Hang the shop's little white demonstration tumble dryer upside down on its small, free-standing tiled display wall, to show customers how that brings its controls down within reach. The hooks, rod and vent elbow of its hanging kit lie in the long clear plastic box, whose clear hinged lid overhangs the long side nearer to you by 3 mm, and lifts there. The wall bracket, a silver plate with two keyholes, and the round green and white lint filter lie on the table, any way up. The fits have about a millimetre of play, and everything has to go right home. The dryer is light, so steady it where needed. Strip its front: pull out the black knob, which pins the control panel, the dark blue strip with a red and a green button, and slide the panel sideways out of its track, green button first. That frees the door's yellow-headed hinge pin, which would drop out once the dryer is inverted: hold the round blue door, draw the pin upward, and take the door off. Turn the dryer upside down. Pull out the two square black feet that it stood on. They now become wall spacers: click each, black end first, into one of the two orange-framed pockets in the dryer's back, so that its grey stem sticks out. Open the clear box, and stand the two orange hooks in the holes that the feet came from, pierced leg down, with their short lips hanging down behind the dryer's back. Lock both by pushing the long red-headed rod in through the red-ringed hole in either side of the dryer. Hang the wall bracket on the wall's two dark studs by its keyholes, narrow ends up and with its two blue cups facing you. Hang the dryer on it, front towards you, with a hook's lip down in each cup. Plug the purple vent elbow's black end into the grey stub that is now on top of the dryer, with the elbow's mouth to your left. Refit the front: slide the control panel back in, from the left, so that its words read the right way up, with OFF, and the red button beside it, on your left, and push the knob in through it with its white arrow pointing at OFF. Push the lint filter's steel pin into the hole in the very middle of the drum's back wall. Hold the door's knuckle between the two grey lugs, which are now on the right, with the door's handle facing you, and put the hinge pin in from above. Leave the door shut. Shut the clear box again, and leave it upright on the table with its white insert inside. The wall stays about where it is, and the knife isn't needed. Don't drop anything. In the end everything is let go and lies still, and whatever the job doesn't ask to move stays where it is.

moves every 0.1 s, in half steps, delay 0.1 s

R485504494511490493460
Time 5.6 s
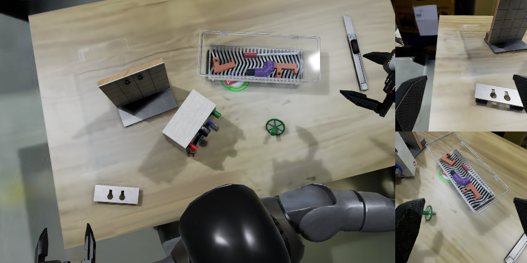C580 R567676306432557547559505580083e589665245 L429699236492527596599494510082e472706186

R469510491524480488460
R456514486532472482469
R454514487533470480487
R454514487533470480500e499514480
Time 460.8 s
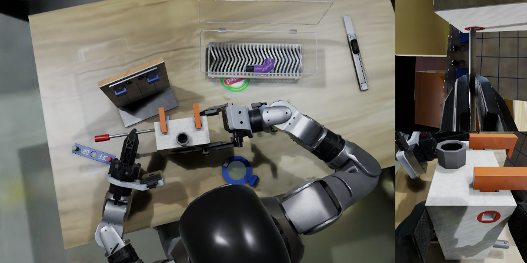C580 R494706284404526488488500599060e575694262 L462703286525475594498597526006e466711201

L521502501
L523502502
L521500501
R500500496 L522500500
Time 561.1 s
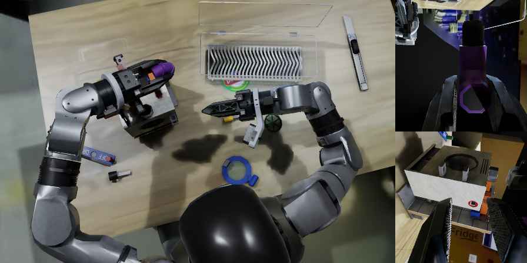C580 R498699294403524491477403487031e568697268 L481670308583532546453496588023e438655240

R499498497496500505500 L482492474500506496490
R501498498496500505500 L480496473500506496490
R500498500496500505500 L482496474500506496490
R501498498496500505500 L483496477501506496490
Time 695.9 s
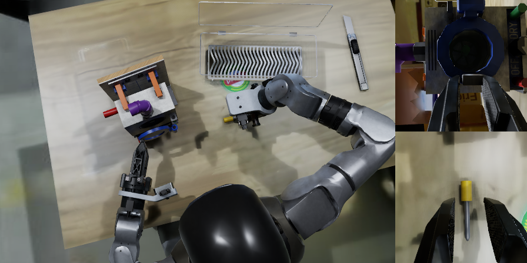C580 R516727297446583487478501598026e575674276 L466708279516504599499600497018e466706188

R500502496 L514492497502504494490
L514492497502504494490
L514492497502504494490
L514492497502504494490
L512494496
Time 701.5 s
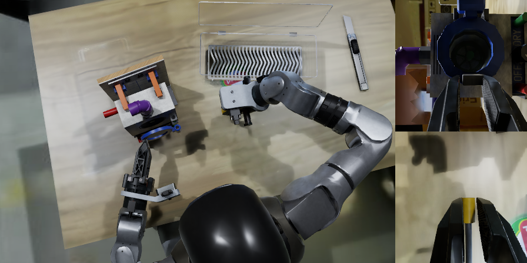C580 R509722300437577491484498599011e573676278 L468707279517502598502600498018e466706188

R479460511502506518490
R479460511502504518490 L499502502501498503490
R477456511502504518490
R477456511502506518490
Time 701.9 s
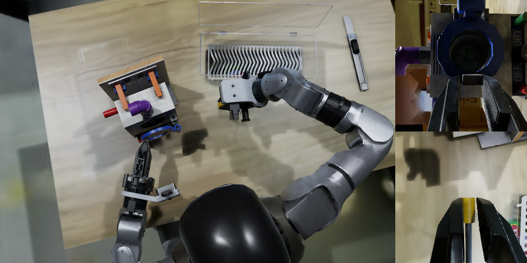C580 R507718302431573495489496599011e574675277 L468707279517502599502600498018e467706188

R477456511503506520490 L500502500
R479458509502504518490
R478458509502502518490
R477456511501504520490 L497504501
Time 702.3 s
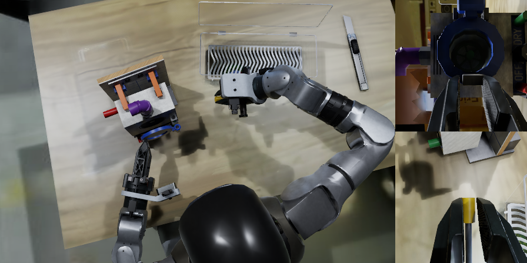C580 R505713304426568499494495600011e574675277 L468707279517501599501600499018e467706188

R476454512503506520490
R476452512503506520490
R477454511503504520490
R478458507502504518490
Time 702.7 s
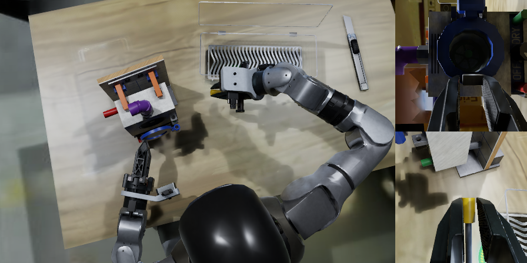C580 R502708307421561504499493600011e573676277 L468707279516502599501600498018e467706188

R479456509504506518490
R478454509506508519490 L501500503502498501490
R476452508506508519490
R476454506506510519490e496514500
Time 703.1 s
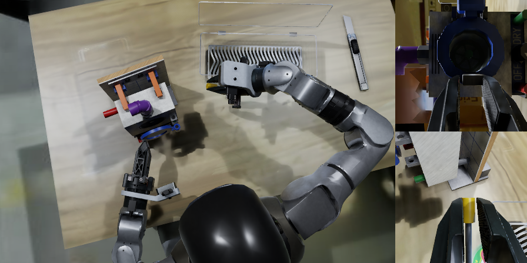C580 R500704310417555510506491599011e573677277 L468707279516501599501600499018e467706188

R481458506504508517490e496514500
R480456508509512516490
R481456510511516515490 L497500501
R478454507513518518490
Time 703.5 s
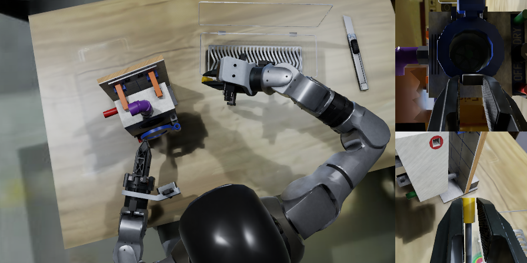C580 R497699312415549520516488598011e573679277 L468707279516501599501600499018e467706188

R483464500510510514490
R483464500512516513490
R482460504517524513490
R484464498513518511490
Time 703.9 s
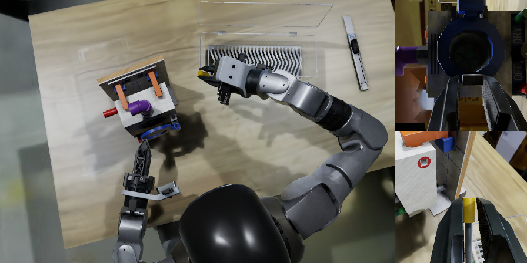C580 R495695314416542533529483594011e572681277 L468707279515501599501600499018e467706189

R485466499514520509490
R484464503517526511490
R483464500522532510490
R484468496522534508490
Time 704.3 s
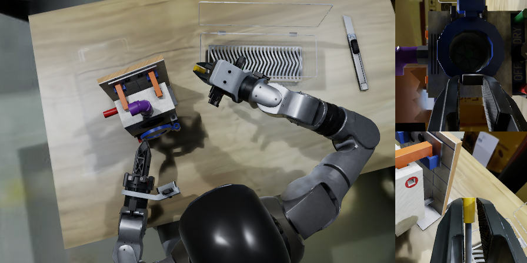C580 R493691316421534551545476586011e569684278 L468707279515501599501600499018e467706189

R487472495521534508490
R487476495521534508490
R486478491522534508490
R487478489524532511490
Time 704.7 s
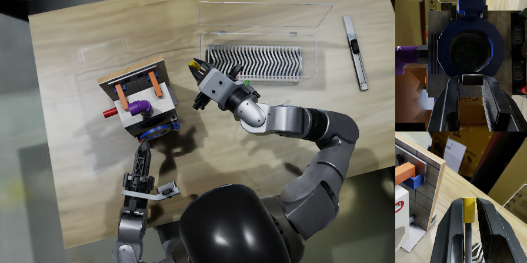C580 R491687317435523572565468569011e562690280 L468707279515501599501600499018e467706189

R485478477523526517490
R484474475528524523490
R487476478520514520490
R488480474518504522490
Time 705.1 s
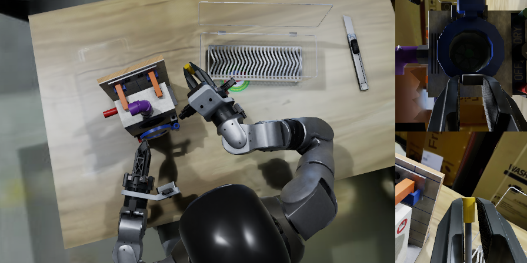C580 R489684314447508585578466552011e553697279 L468707279515501599501600499018e467706189

R489482468517500523490
R483480460517496530490
R480478456516492532490
R484482458516490532490
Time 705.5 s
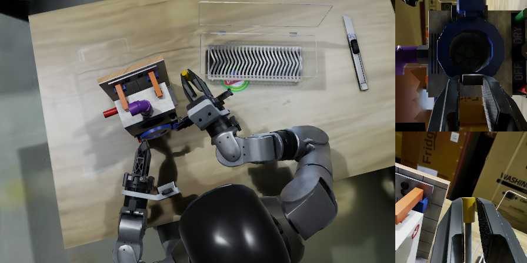C580 R488684310450495586584471547011e553700275 L468707279515501599501600499018e467706189

R482484457514488531490
R485484465512488524490
R485484465511488523490
R487486465511488523490
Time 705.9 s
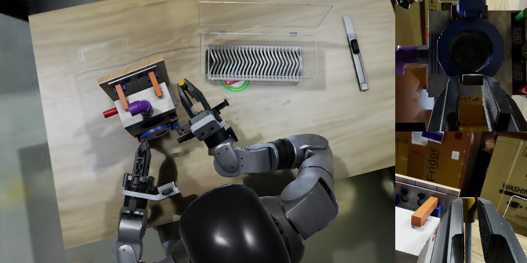C580 R486683305449482584586479547011e554702272 L468707279515501599501600499018e467706189

R488488463510486525490e500504494
R487486465510486525490
R491488473506490517490
R491486473506490517490
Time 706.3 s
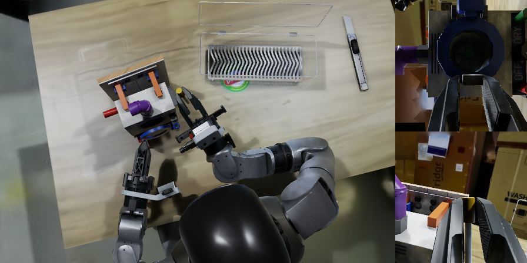C580 R485683301448472581585485550011e555703270 L468707279515501599501600499018e467706189

R493488474504490517490
R491488473506490519490
R493488474504490517490
R492490476505492515490
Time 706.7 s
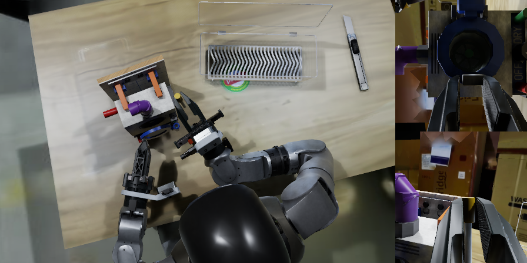C580 R484682299448466578585489551011e554704269 L468707279515501599501600499018e467706189

R494490476505492515490
R494490476505492515490
R495490479503490514490
R494492481502490511490
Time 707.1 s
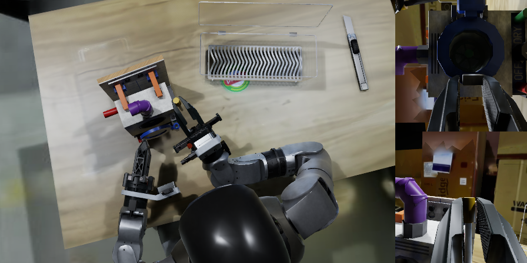C580 R484682296449460576585492552011e553705268 L468707279515501599501600499018e467706189

R492494482502492511490
R490496481502492511490
R490496481502492511490
R492496482502492511490
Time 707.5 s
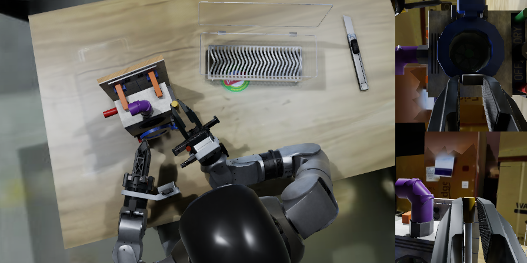C580 R483683295449457575584494553011e552705268 L468707279515501599501600499018e467706189

R492494482502492511490
R490494481502492511490
R490494481502492511490
R493492485503492510490
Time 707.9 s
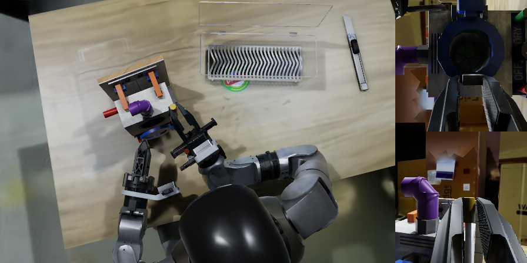C580 R482684294450455574584496554011e551706267 L468707279515501599501600499018e467706189

R494490487501492509490
R495488490500492506490
R495488490500494506490
R495488490500494506490
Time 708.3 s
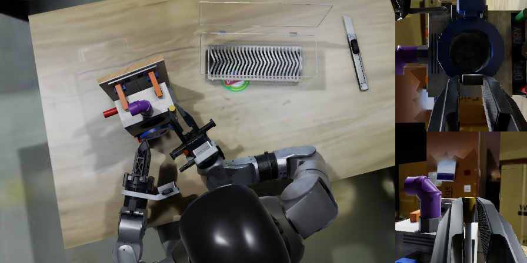C580 R482684294451453573584497555011e550706267 L468707279515501599501600499018e467706189

R495488490500494506490
R495488490500494506490
R496488488500492506490
R496488488500492506490
R496488488500492506490
R495488490500494506490
R497488490500494504490
R498490493500496504490
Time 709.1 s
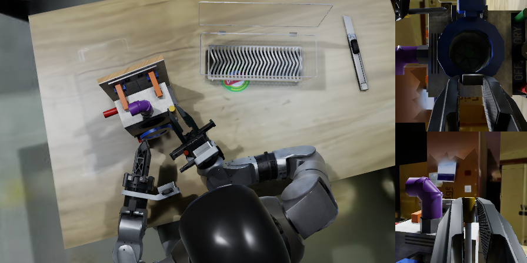C580 R481684293451453573583498555011e550706267 L468707279515501599501600499018e467706189

R496490492500496504490
R496490492500496504490
R496492492
R498492493
R498492493
R498492493
R496492492
R496492492
R498492495
R498492495
R500494496
R500494496
R500494496
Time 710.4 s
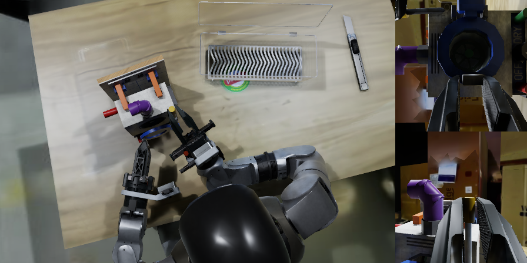C580 R481683293450452573583498556011e550706267 L468707279515501599501600499018e467706189

R498494495
R498494495
R500494496
R498494495
R498494495
R500494496
R497496497 L499502504500498500490
R497498497 L497502507
R495500496500496504490 L496502509
R495502496500496504490 L498504510500498500490
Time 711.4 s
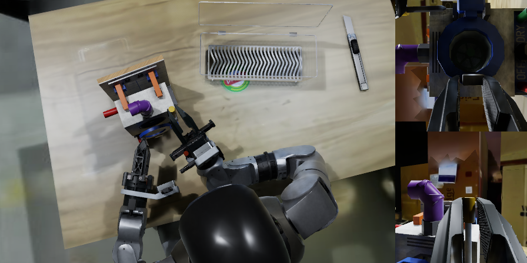C580 R481684293450452573583499556011e550706267 L467707280515500599501600500018e467707189

R495500496 L500506506
R497500497 L499504508
R495498496500496504490 L496502509
R495498496 L499502508
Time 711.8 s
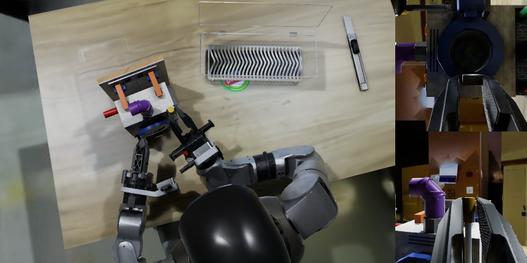C580 R481684293450452572583499556011e550707267 L467707281514500599501600500018e467707191

R497498497 L499502508
R497496497 L498504510
R497496497 L498504510
R497496497 L500504506
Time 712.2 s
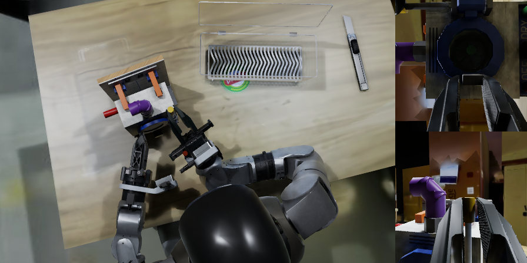C580 R481685293450451572582500557011e550707267 L466707283514500599500600500018e466708192

R497496497 L501504503
R498496495
R498496495
R499496497
R499496497
R499496497
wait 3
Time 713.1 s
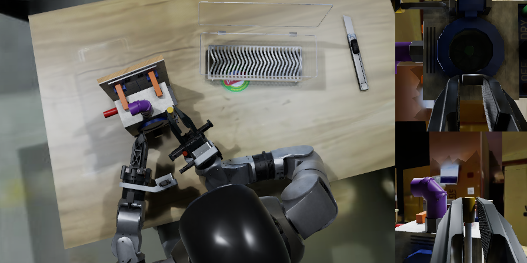C580 R481685293450451571582500557011e549707267 L466708284514500599501600500018e466708193

hold
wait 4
R502502501
R501504503
R501504503
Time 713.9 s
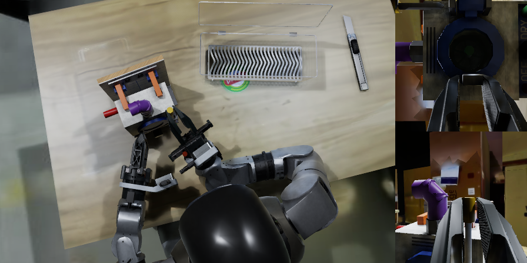C580 R481684292450451571582501558011e549707267 L466708284514500599501600500018e466708193

R500508504501498498490
R501510503
R501510503
R501510503
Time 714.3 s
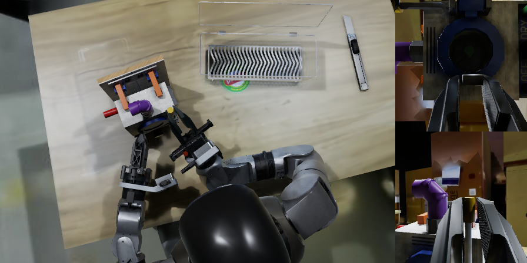C580 R481684293450450570581501559011e550706267 L466708284514500599501600500018e466708193

R501512503
R501514503
R501514503
R501512503
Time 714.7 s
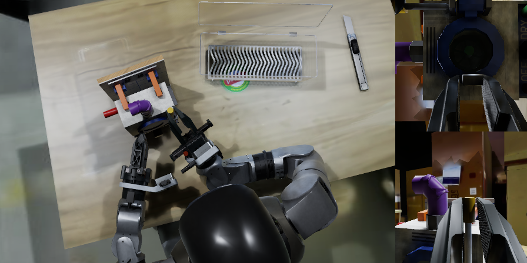C580 R481686293449450570581501559011e550706267 L466708284514500599501600500018e466708193

R500514500
R500514500
R500514500
R500516500
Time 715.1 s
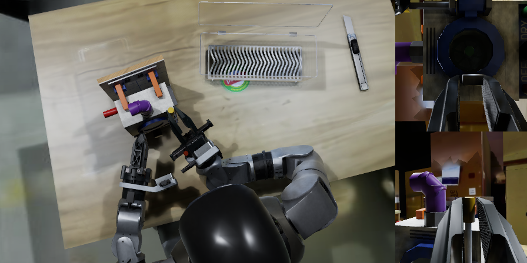C580 R481687293450450570581501559011e549707267 L466708284514500599501600500018e466708193

R500518500
R497518501
R497516501
R497516501498502493490
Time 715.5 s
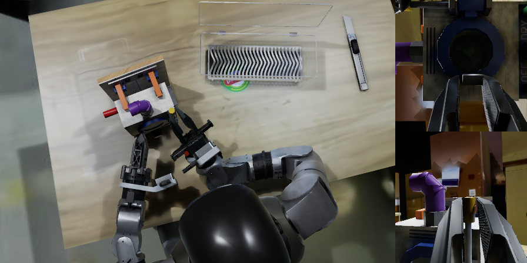C580 R481687293451448570581503559011e549707267 L466708284514500599501600500018e466708193

R497516501498502493490
R497516501498502493490
R497516501498500493490
R497516501498500493490
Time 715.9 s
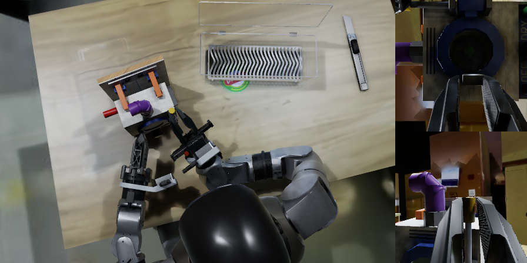C580 R481687293451448570581503558011e549707267 L466708284514500599501600500018e466708193

R497516501498500493490
R497516501498500493490
R496516500498500493490
R496516500498500493490
R497516501498500493490
R499510502
R499510502
R499510502
R499508502
R499508502
R499508502
R499508502
R499508502
R500508500
R500508500
R500506500
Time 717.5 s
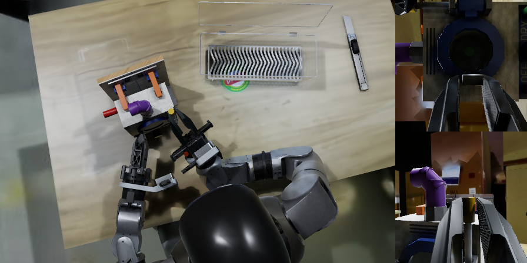C580 R481688293450449570581501559011e549707267 L466708284514500599501600500018e466708193

R499506502
R499506502
R500504500
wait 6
R500506500
R500508500
R500512500
R500516500
R500516500
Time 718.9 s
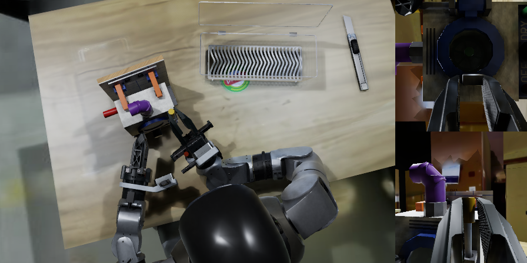C580 R481690293449450571581501559011e549707266 L466708284514500599501600500018e466708193

R500510500
R500510500
R500510500
R500512500
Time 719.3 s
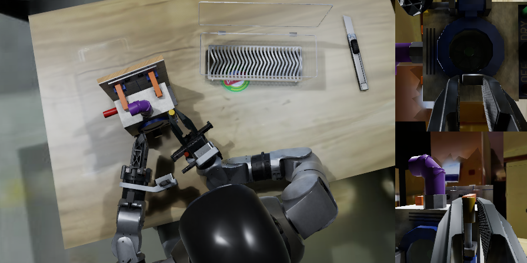C580 R481692293449451571581501559011e549707266 L466708284514500599501600500018e466708193

R500512500
R498508499
R500506500
hold
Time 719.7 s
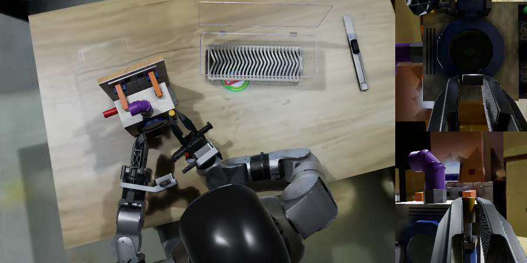C580 R481693293450450571581502559011e548707266 L466708284514500599501600500018e466708193

hold
hold
hold
hold
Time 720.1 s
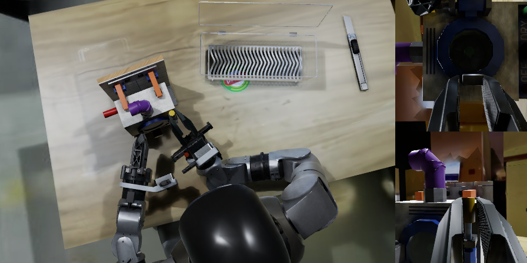C580 R481693293449450571581501559011e548707266 L466708284514500599501600500018e466708193

hold
hold
hold
R500502500
R500506500
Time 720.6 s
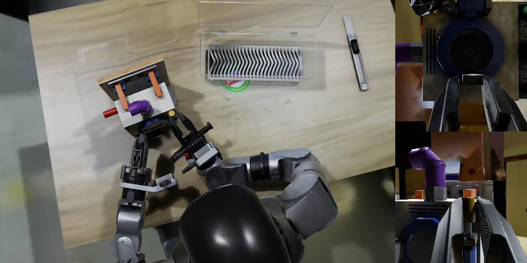C580 R481694293449450571581501559011e548707266 L466708284514500599501600500018e466708193

R500508500
R500510500
R500510500
R500510500
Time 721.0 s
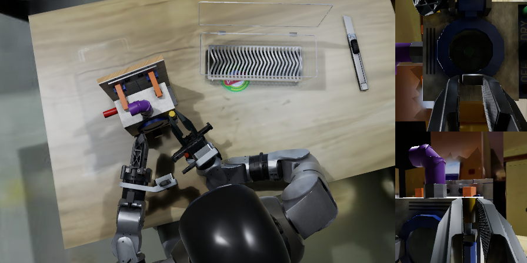C580 R481695293450450571581501559011e548708265 L466708284514500599501600500018e466708193

R500510500
R499510502
R500510500
R500510500
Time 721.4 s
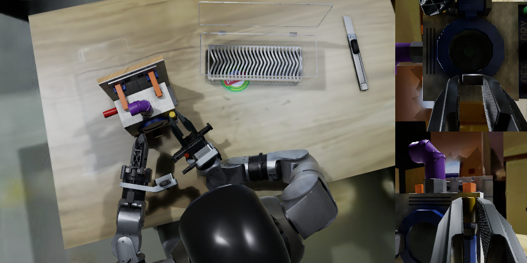C580 R481696293450450570581501559011e547708265 L466708284514500599501600500018e466708193

R499508502
R499504502
hold
hold
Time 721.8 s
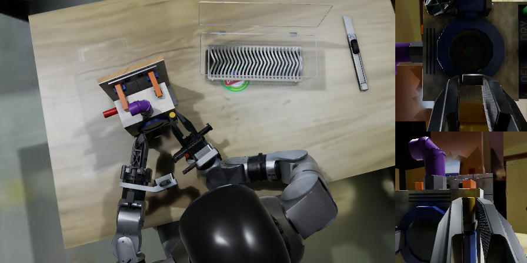C580 R481697293450450570581501559011e547708265 L466708284514500599501600500018e466708193

hold
R499502502501502498514 L501500498500500500515
R500502500501502498508 L501498498500502500515
R500502500501502498505 L500498500500500500512
hold
